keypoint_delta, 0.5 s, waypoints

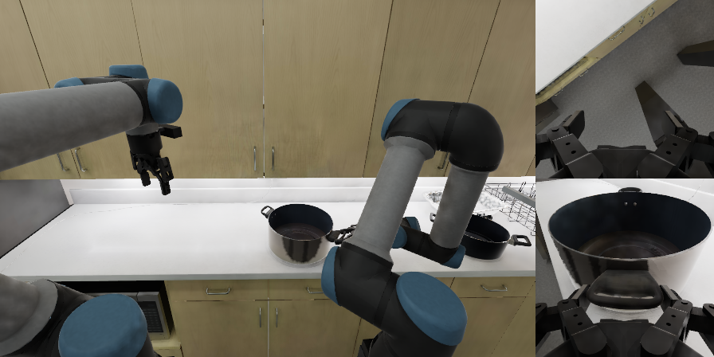R 309 671 872, -75 49 44, 51 1 86, 74. L -303 304 608, 1 100 2, 82 0 -58, 85. Camera 800, 0 41 91, 100 0 0

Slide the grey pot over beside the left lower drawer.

R509501521508491496448489436
